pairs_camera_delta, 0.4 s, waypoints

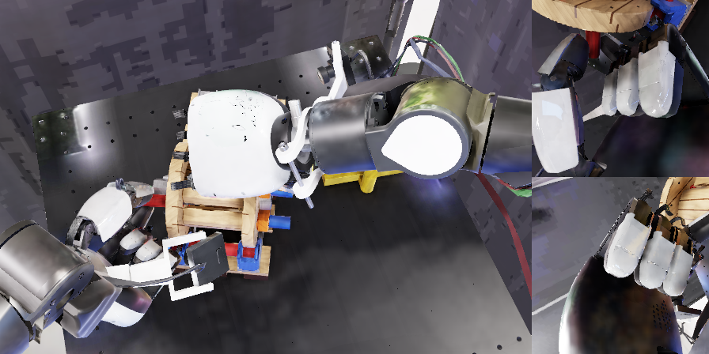R -13 -4 652, 0 49 87, 100 9 -5, 11, tips 33 88 69, 33 51 73, 25 75 6, 39 75 -6, 52 74 -22. L -130 25 674, 6 -74 68, -2 68 74, 11, tips 23 -86 66, 22 -47 69, 23 -72 9, 39 -70 -3, 56 -67 -12. Camera 698, 0 -49 -87

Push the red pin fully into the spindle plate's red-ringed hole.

R: position x=-1 y=+2 z=-1 rotation rx=-0.3 ry=+0.1 rz=+0.0 grip=-11 thumb thumb_x=+0 thumb_y=+0 thumb_z=+0 index index_x=+0 index_y=+0 index_z=+0 middle middle_x=+0 middle_y=+0 middle_z=+0 little little_x=+0 little_y=+0 little_z=+0 | L: position x=-4 y=+0 z=+1 rotation rx=+0.3 ry=-0.6 rz=+0.2 grip=+20 thumb thumb_x=+0 thumb_y=-7 thumb_z=+2 index index_x=+0 index_y=+4 index_z=+2 middle middle_x=+0 middle_y=+0 middle_z=+0
